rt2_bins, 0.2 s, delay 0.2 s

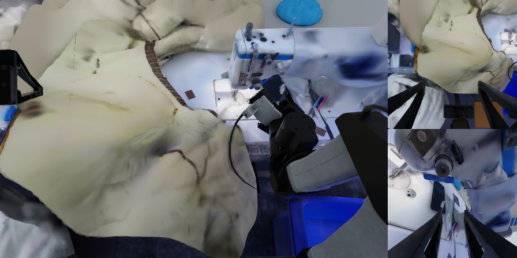R 410 -249 96, 96 -23 -14, 0 -51 86, 40. L 272 278 311, 48 1 -88, 2 -100 0, 98. Camera 62 -7 546, 50 -1 -87, -2 -100 0

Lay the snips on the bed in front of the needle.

0 130 111 123 154 127 116 147 128 128 128 128 128 128 0
